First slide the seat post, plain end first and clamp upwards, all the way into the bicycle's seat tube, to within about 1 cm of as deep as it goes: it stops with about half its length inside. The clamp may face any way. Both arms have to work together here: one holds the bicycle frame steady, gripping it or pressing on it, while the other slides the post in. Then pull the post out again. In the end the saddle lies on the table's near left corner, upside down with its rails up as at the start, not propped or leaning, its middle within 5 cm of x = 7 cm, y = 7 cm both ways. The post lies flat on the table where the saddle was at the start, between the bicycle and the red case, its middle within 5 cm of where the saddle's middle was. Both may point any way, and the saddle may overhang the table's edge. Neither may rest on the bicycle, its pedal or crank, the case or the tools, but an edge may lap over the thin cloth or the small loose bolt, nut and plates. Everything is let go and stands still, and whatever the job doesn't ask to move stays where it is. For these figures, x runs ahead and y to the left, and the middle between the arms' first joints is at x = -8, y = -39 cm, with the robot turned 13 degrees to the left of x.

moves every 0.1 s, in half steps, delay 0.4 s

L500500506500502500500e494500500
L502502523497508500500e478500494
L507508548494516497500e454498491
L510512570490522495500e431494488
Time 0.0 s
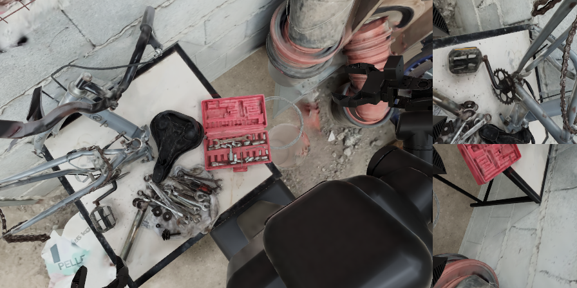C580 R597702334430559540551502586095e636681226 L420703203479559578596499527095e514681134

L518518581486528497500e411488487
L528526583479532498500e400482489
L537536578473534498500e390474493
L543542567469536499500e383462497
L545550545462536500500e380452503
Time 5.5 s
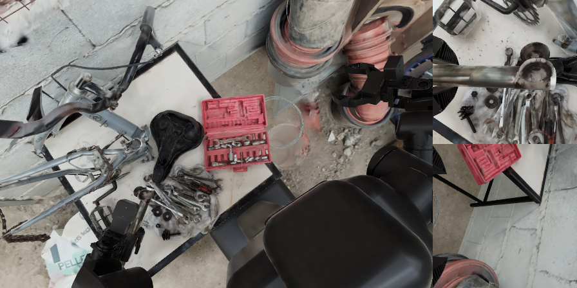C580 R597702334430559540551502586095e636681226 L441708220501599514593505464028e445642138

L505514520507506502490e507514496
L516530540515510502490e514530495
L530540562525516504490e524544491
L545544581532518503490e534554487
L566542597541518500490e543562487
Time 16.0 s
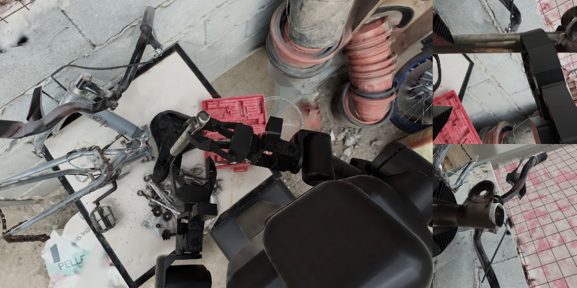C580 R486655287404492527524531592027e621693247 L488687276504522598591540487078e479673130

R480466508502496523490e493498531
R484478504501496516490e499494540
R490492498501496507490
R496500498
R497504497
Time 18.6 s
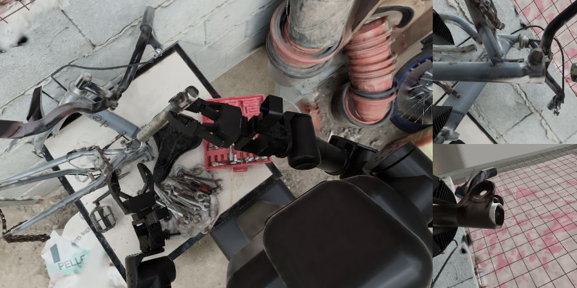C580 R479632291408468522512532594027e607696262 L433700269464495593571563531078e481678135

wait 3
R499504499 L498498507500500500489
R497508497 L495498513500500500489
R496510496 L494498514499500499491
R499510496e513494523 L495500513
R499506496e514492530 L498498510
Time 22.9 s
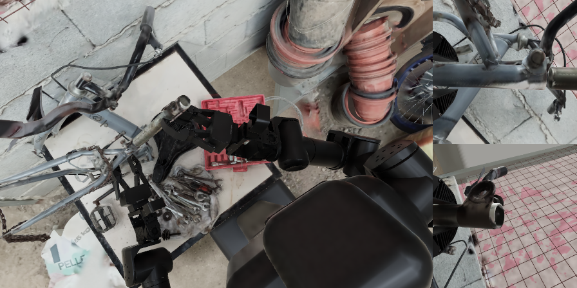C580 R475639289408468523512532594027e609694269 L430699275464495593572562531036e479681140

R496504498
R496504496
R496504496
R496504496
R494506497
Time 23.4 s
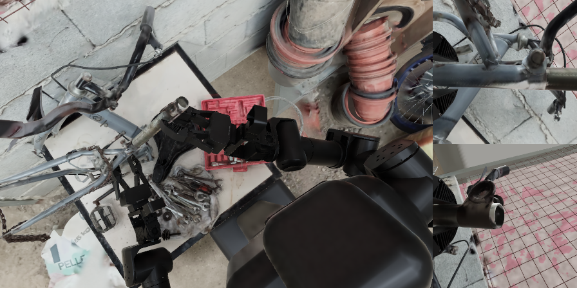C580 R474641289408468523512532594027e609694270 L430699275464495593572562531036e479681140

R497504497
Re500498508
Re501498510
hold
hold
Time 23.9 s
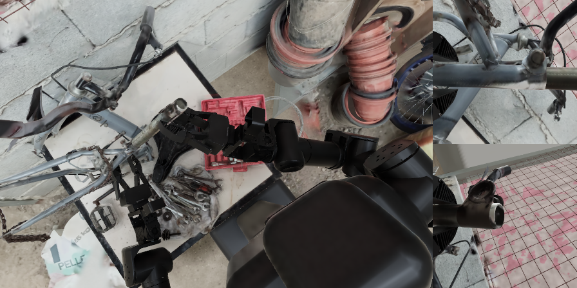C580 R473642289408468523512532594027e608694269 L430699275464495593572562531036e479681140

hold
R492510497
R485518495
R482524492
R482522492
R482524492
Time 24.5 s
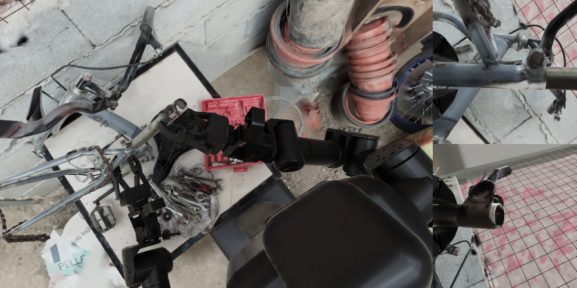C580 R473642288408468523512532594027e608694270 L430699275464495593572562531036e479681140

R480522494
R485518495e491498511
R486518494e491498514
R483520494
R482524492
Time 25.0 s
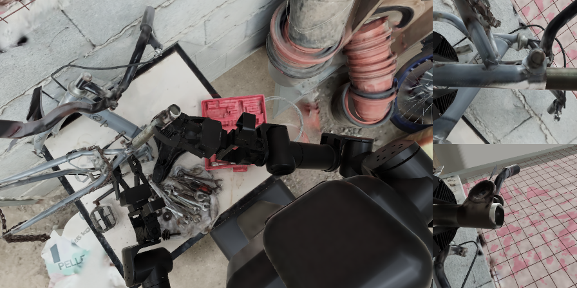C580 R468648287408468523512532594027e606695268 L430699275464495593572562531036e479681140

R482524492
R482522492
R483522494e487498512
R485518495e489496518
R490512495
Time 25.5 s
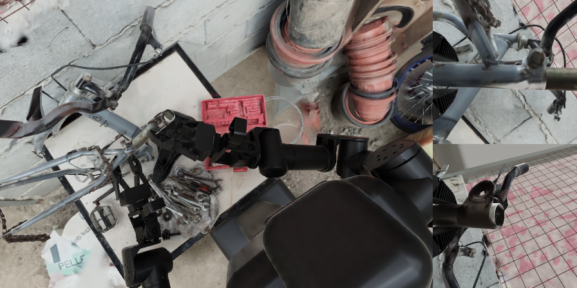C580 R464653286408468523512532594027e603695269 L430699275464495593572562531036e479681140

R490510495
R490512495
R489514494
R490512495e491496517
R490512495e491494522
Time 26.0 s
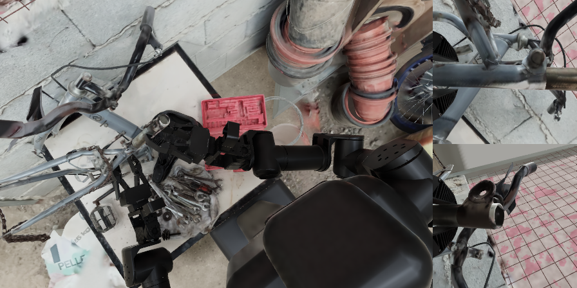C580 R461657285408468522512532594027e601695270 L430699275464495593572562531036e479681140

R492510497
R492508497
R492508497
R494508497
R494506497e494496517
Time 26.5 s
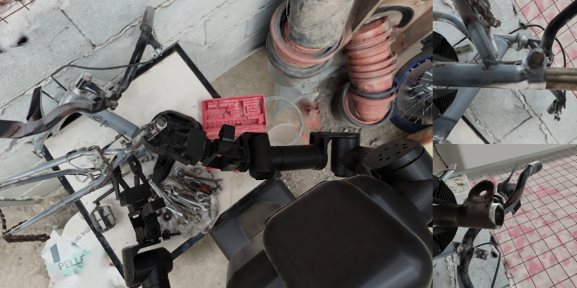C580 R459660284408468523512532594027e599695271 L430699275464495593572562531036e479681140

R494506497e494494520
R494506497
R496506498
R496506498
R494506497
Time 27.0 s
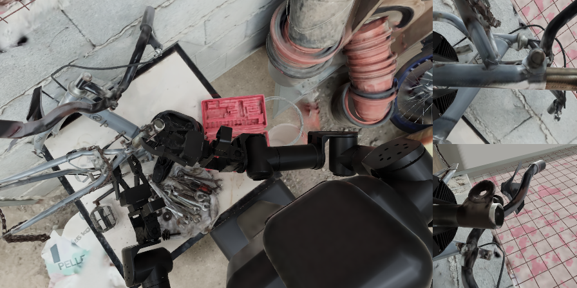C580 R457662284408468523512532594027e597694272 L430699275464495593572562531036e479681140

R494506497e492496515
R494506497e492494518
R494506497
R494506497
R496506498
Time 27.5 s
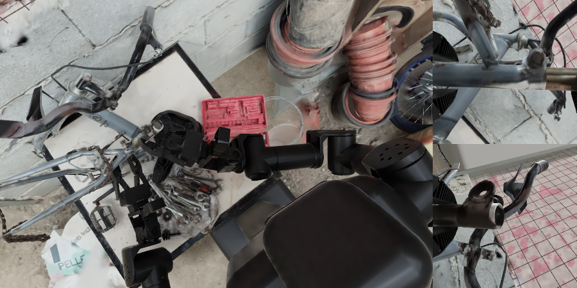C580 R456664283408468523512532594027e596694273 L430699275464495593572562531036e479681140

R497506497
R499508496
R497508497
R497508497
R497506497
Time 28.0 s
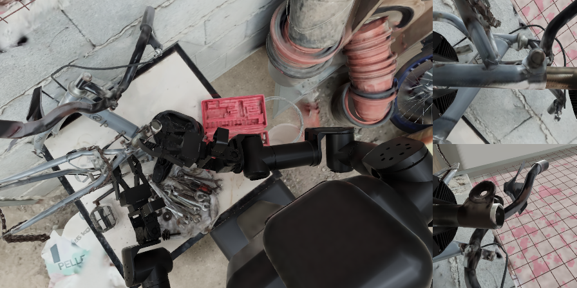C580 R455664283408467523512532594027e595694275 L430699275464495593572562531036e479681140

R497506497
R497506497
R501500499
R503496500
R507492502
R510486505
R514480506
R514478506
R515476508e509492522
R518472508e510490523
R518470508
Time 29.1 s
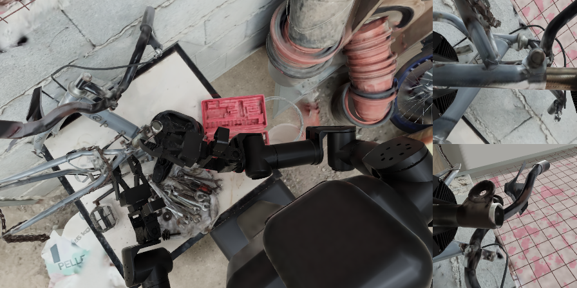C580 R456664283408469522512532594027e596693276 L430699275464495593572562531036e479681140

R517470506
R519466509
R522462509
R524458511
R525456512
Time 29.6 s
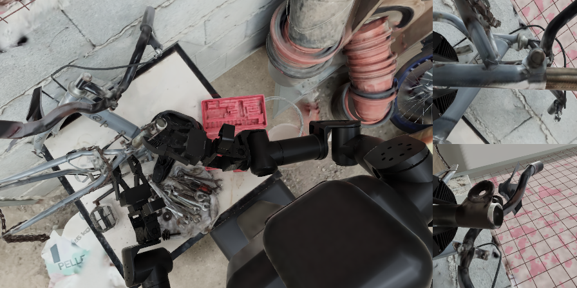C580 R459660284407470522512532594027e599692280 L430699275464494593572562531036e479681140

R528454512
R529450514
R531448512
R532448514
R534448513
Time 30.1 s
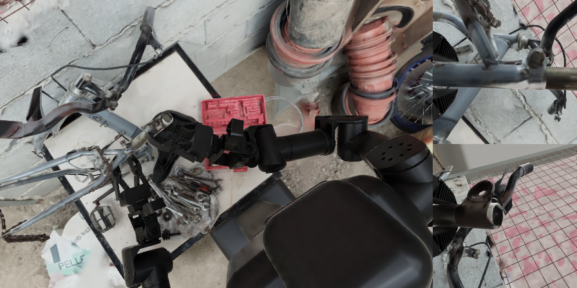C580 R464654285407470522512532594027e603690283 L430699275464494593572562531036e479681140

R534446513
R535444514
R538442514
R525458509
R511476506
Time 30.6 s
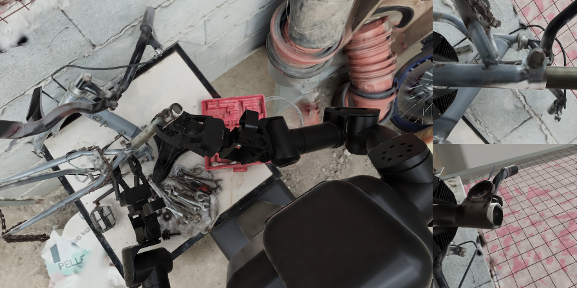C580 R471644288407470522512532594027e608686288 L430699275464494593572562531036e479681140

R504490504
R504490504
R504490504
R504490504
R503492503
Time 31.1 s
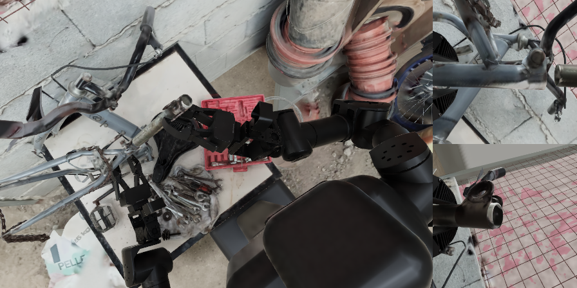C580 R476637289407469522512532594027e612684291 L430699275464494593572562531036e479681140

R501494501
hold
hold
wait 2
R507504504492502497490 L500500500500500500531
R514508512485502492490 L500500500500500500531
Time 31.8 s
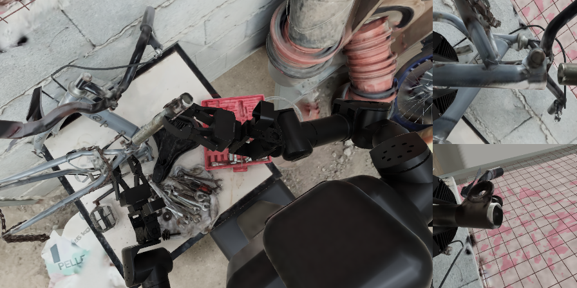C580 R476636290408468522512532594027e612683291 L430699275464494593572562531036e479681140

R519514512482502489490 L504500493500500500528
R522514515481504488490 L508502485500500500514
R519514512481504488490 L509502481
R519512512481504488490 L511504476
R519512512481502488490 L514504474
R519510512482502489490 L517506474497502500500
R514508509488502492490 L512504481
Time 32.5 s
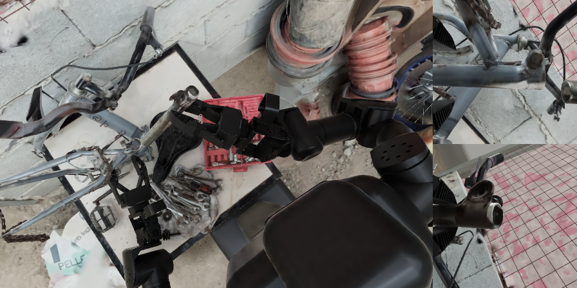C580 R480639293407479529518544588027e615682292 L431698273464494593572562532066e480680138

R512510508488502492490 L517506489496502496500
R514516509485502490490 L526512492495504494500
R515514510483502488490 L530514494492504494500
R511510509486502491490 L524514494493504496500
R508508509488502492490 L524510499493504496500
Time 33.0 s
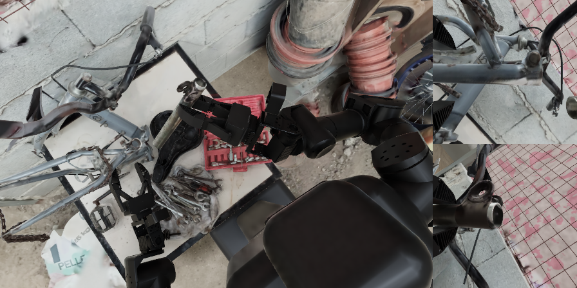C580 R484641296406493534524556579027e618680293 L434699268464496593572562530066e481677134

R508514509486502491490 L527514502492506494500
R508514509486502491490 L531514504492506494500
R507514507486502491490 L531516504490506493500
R504508504490502495490 L523510504495504494500
R503508506490502495490 L521510502496504496500
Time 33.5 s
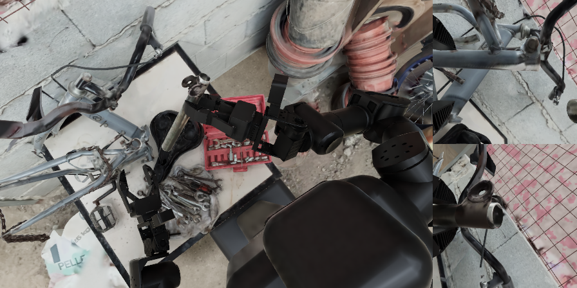C580 R487645299407506536531564570027e619679294 L439702268467503594576561524066e482675131

R504516507486502491490 L527516502492504494500
R504516510485502490490 L531516504490506493500
R504514510485502492490 L531514504490506493500
R504516510483504491490 L528516507490506493500
R505522512481504488490 L529516508489506491500
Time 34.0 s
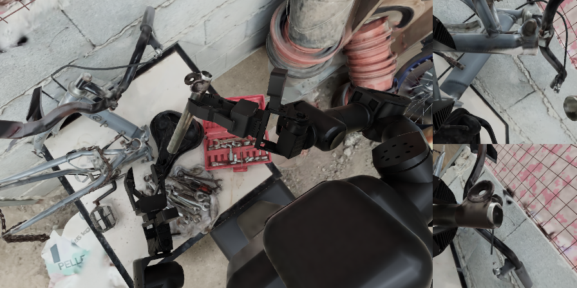C580 R489648301408517537537569561027e618678295 L445705269471510595579558518066e482674130

R504520513478504488490 L529514508489508491500
R501512510488502492490e487506498 L520506506495506494500
R503512509488502492490 L515508508493504496500
R507526510478504488490 L519514512489506491500
R504522513481504488490 L521508513489508491500
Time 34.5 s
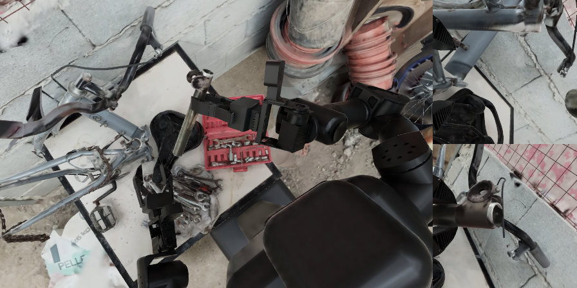C580 R490652302411530535545574550027e616678297 L451709270476520595583554510066e482674130

R504520513481504488490 L515508513490508493500
R505524514478504488490 L514510515489508491500
R504520513479504489490 L509508513490506493500
R505520514481504488490e495482521 L508504514490506493500
R507522513476504486490e498476527 L511510515486508491500
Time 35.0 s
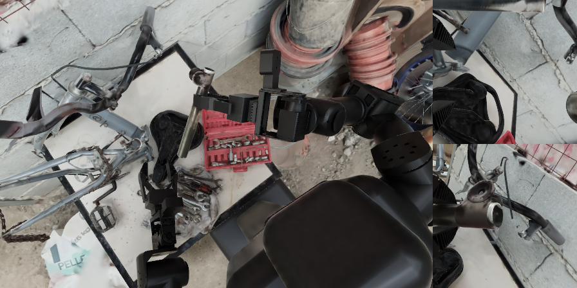C580 R492658305417546531555576534027e612678298 L455712272483530594587549500066e479674132

R505524512481502488490 L508506514490508493500
R504524510481502488490 L508504514490508493500
R508528514478504485490 L508512514486508491500
R505520514481504488490e502468528 L508506514490506493500
R504518513482504489490e509460536 L508504514492506494500
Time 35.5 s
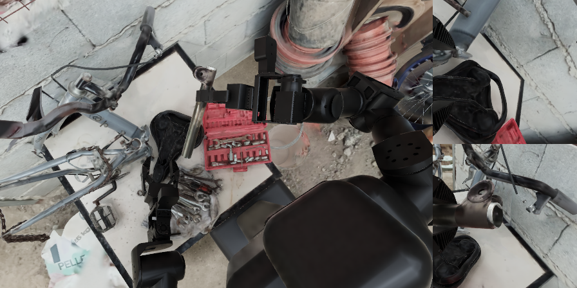C580 R494663308423560523564575517027e610675302 L458715276492541591591541490066e475676136

R505522512482504487490 L509508513490506493500
R504524510481502488490 L507506513490506493500
R501516507488502492490e508472520 L504506510493504496500
R504512510489502494490e513462526 L503504509494504497500
R504514507489502491490 L507508507493504496500
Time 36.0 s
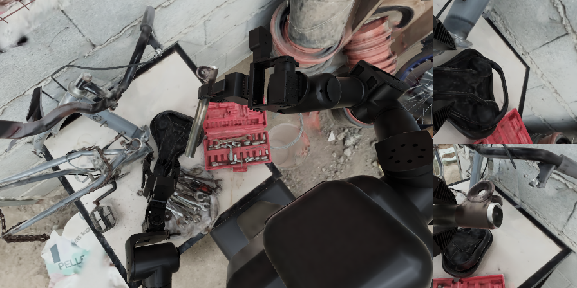C580 R496669311431572514572569501027e610670307 L459717279500550586592533481066e471678141

R503518509488502492490 L505506509493504496500
R503516506488502492490e505472517 L505506509495504494500
R504514507489502494490e509464522 L504506507495504494500
R503508509496500496490 L503504503
R501510504495500494490 L503502503499502499500
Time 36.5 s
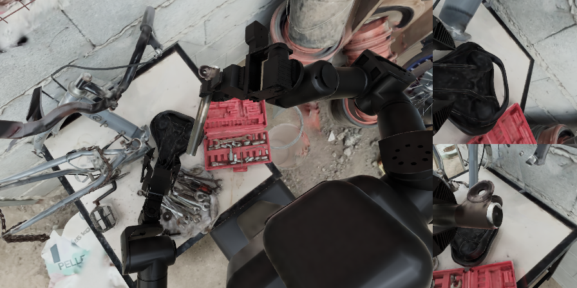C580 R497672312437577506577563491027e610665311 L460719281505555583593528476066e468679146

R503510503492500494490e504476513 L506504503497502497500
R500510503490500495490e505472514 L506506503496502498500
R503510509495502494490 L504504504496502498500
R501510504494502497490 L503504503
R501510501493500496490 L503502503497502497500
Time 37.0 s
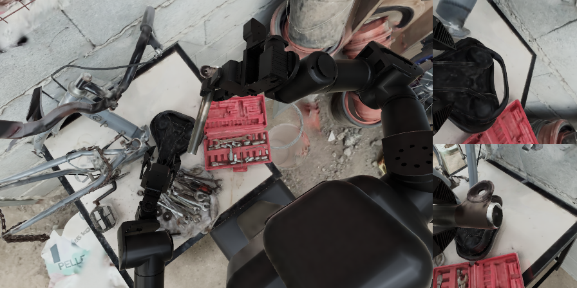C580 R497675313441581499580558485027e611660314 L461720282510558581593523472066e465680149

R503510503493500496490 L506504503
R501508504493502496490e501486507 L503504503497502497500
R500506503494500497490e504484507 L504506502
R503508506494500497490 L503504503
R503510503494500497490 L504504502497502497500
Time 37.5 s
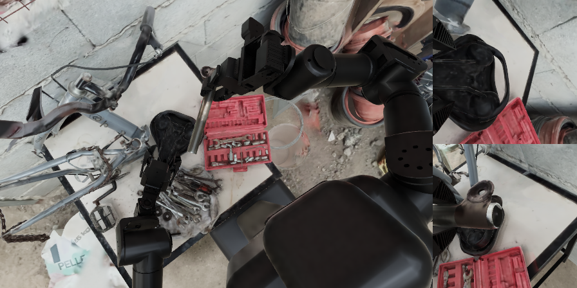C580 R498677314444583495582554480027e611657315 L461720283512560579593521470066e464680151

R503510506493502496490 L503504503
R503510503493502496490 L503504503496502498500
R500506503 L504504502
hold
hold
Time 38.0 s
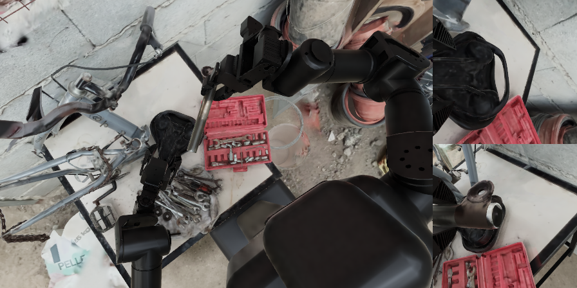C580 R498678315446584492583551477027e611655316 L462721284514561578593519469066e464680153

L504504499
L503504500
hold
hold
hold
L500508508
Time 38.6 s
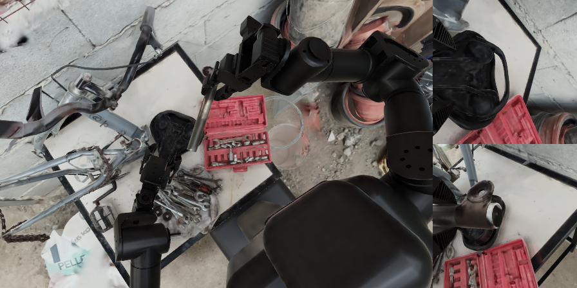C580 R499679316448585490584549475027e610656316 L462721284515563577593518468066e463680154

L499516517500502500500
L498518521500504500500
L497512514
L498512515
L502516520
L503516521
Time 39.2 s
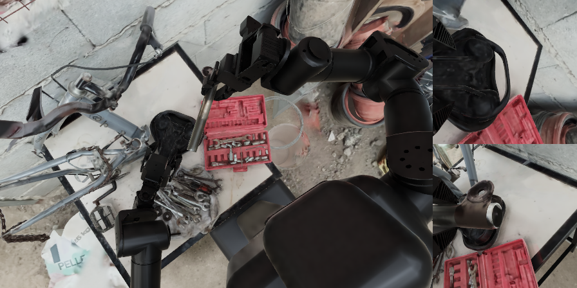C580 R499679315448585490584549475027e610656316 L462723286516563576593517467066e463681156

L503514521
L502516523
L502512517
L500506508500502500460
L498500504500502500460
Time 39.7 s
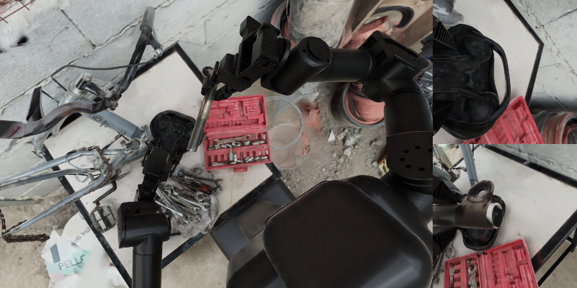C580 R499679315448585490584549475027e610656316 L462727290516563576593517466066e463683160

L497498500501500501460
L497500500501498501460
L497500500500500500460
L497500500500500500460
L504482499
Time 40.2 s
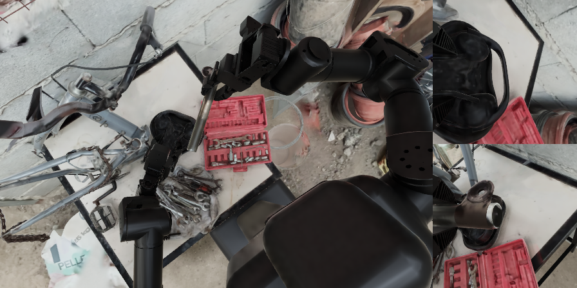C580 R499679315448585490584549475027e610656316 L463729293517563576592517465055e463684163

L511466498
L519448491
L519434488
L519426477
L520422468
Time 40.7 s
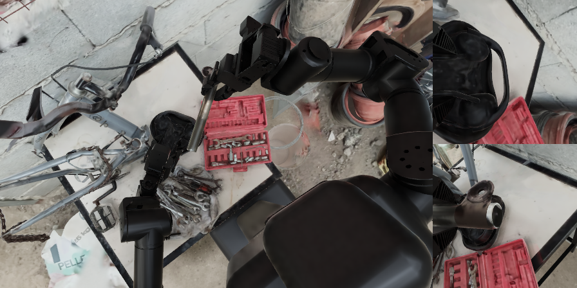C580 R499679315448585490584549475027e610656316 L464729292517564575592516466055e463684163

L521420467
L520422465
L517434474
L512448481
L506470492
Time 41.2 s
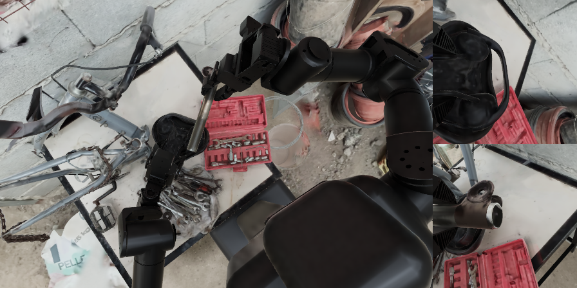C580 R499679315448585490584549475027e610656316 L469715286517564575593516465055e462682158

L503484500
L500492503
L500490503
L500490503
L500490503
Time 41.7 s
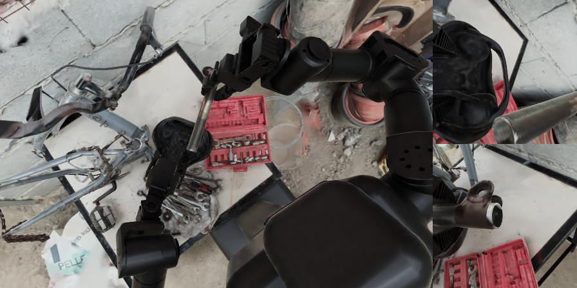C580 R499679315448585490584549475027e610656316 L472704280517563575592516465055e462680155

L500492503
L501494501
L501496501
hold
hold
hold
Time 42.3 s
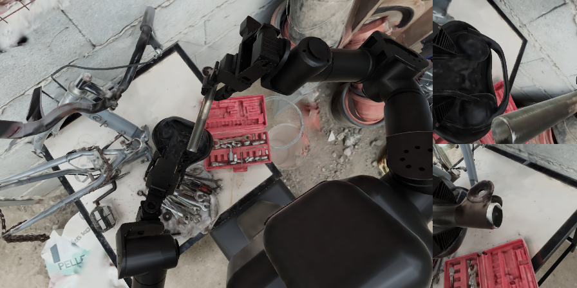C580 R499679315448585490584549475027e610656316 L472704280517563576592517466055e462680155

L500500500e501500499
L497504500500502497490e502498496
L493508498500504494490e502496490
L485516492500504492490e502494482
L479520489499504490490e505490476
L474524483500506489490e504490475
L470522479502508487490e504486469
L463526469502510487490e504484466
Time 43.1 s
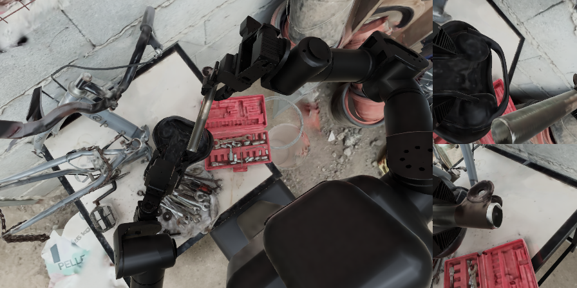C580 R499679315448585490584549475027e610656316 L471703280521561576592515463055e462680154

L456524459502510487490e506482465
L451524450502510490490e504478463
L447520440503512492490e504476463
L445518429503514492490e504474463
L441514416503514494490e504472463
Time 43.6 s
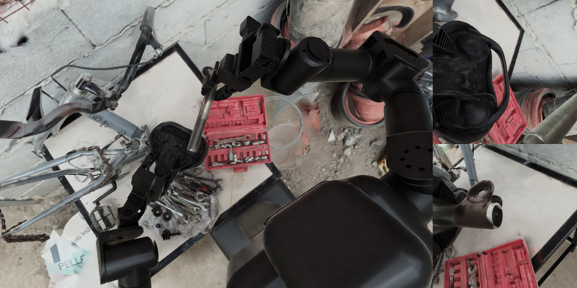C580 R499679315448585490584549475027e610656316 L465707275534556575589506455054e463676147

L438512407503514497490e503470465
L440508400503514500490e501468466
L443506392503514503490e501466469
L446502386503516506490e501466469
L449502384500516508490e500468473
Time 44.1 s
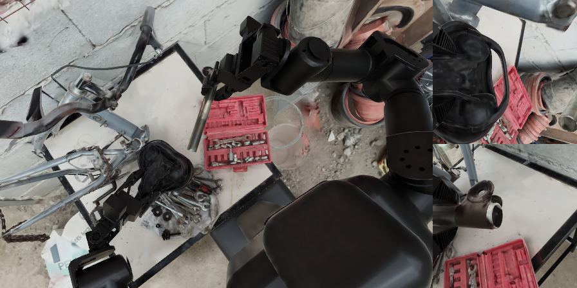C580 R499679315448585490584549475027e610656316 L453710259548551572582504443054e464670138

L452500384498516510490e498468477
L457498387498514510490e498468480
L460498392497514511490e496470481
L467496400497514511490e496474484
L469496411497510511490e496476487
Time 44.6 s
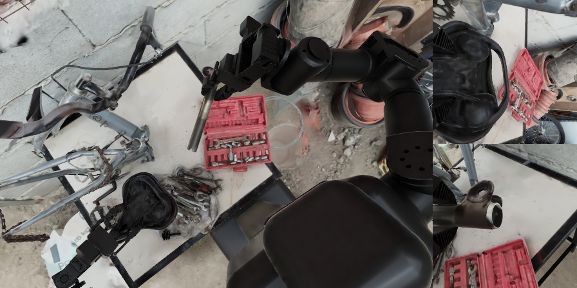C580 R499679315448585490584549475027e610656316 L441710231556552564571511430054e464662131

L474496423495508510490e498480489
L480498437494508508490e497484491
L485498454497504506490e497488494
L490498474497502503490e499492496
L495500488e499496499
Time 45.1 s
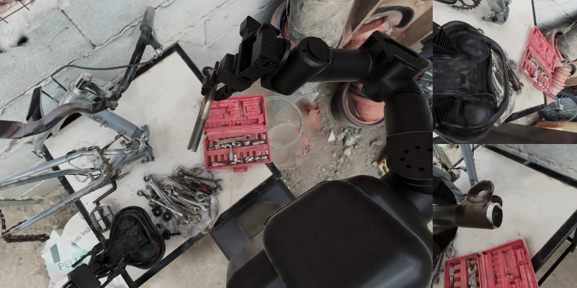C580 R499679315448585490584549475027e610656316 L433708206559559555558517420054e464656127

L497498497
hold
hold
hold
hold
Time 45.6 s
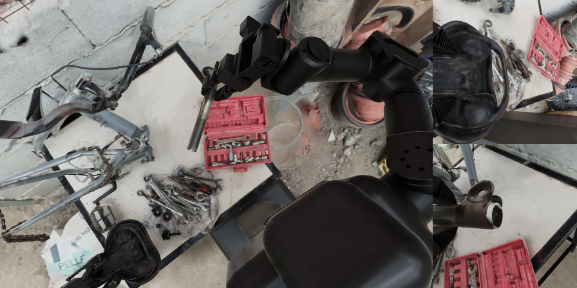C580 R499679315448585490584549475027e610656316 L431708198558563551554517418054e463654126

hold
hold
L500512500
L500524500
L500532500
L500524503e477476505
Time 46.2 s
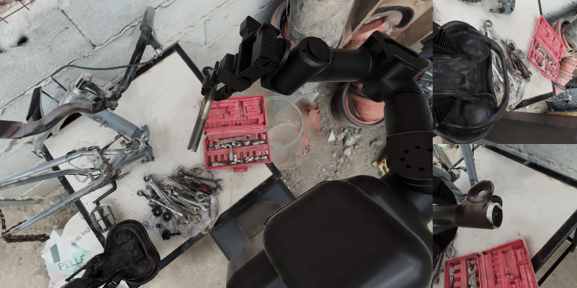C580 R499679315448585490584549475027e610656316 L431708198558563551554517418054e463654126

L500522503e474470505
L503528494
L506534495
L501528501
L501524501
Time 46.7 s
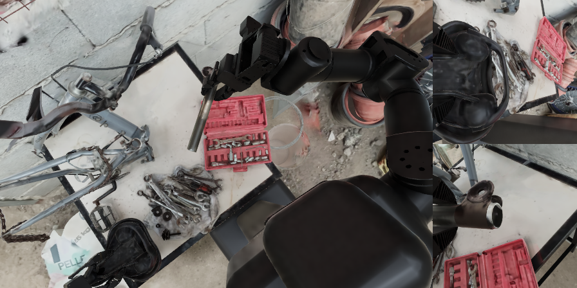C580 R499679315448585490584549475027e610656316 L430713199558563552555518418054e461653127

L501522501e487494509
L501520501e486494508
L501516499
L503516500
L501514501
